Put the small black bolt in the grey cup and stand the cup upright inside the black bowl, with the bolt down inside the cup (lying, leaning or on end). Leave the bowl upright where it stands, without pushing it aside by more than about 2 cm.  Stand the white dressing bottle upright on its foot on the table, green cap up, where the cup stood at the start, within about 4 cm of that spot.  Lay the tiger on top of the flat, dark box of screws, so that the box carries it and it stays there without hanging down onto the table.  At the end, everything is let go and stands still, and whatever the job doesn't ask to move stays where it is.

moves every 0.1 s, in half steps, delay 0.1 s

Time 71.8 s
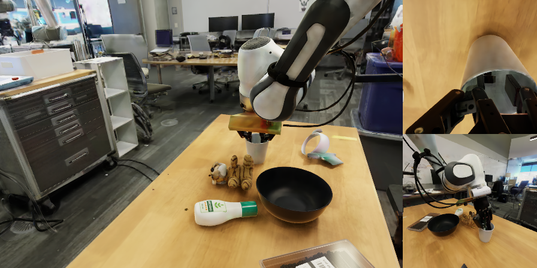C525 R538594430512594532406501533028e585462333

R501496498
R501496498
R501496498
R502496496
R502496496
R502496496
R502496496
R502496496
R503498497
R503498497
R503500497
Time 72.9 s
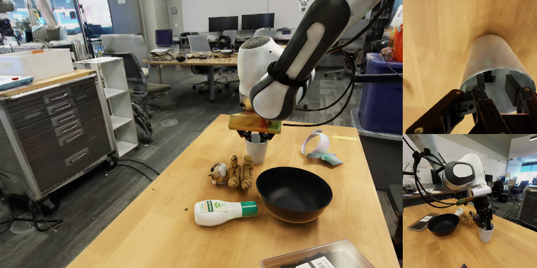C525 R538593430512594532406501533028e585462333

R503500497
R503500497
R503474497496500498500
R504446495494500499500
R502430496487502499500
R500422496484502497500
R486440498475502498500
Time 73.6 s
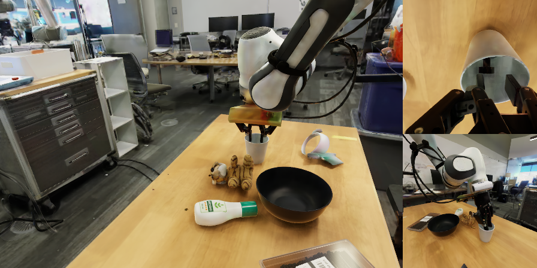C525 R538587430511595529406501533028e588459333

R473460501469502497500
R459484504460502498500
R449502511456502496500
R450520515460502496500
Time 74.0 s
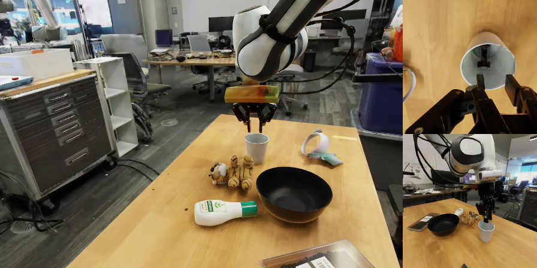C525 R536579428512598513406507533028e591457336

R452538520467502494500
R463558519478502495500
R474568515487502494500
R484566512493502495500
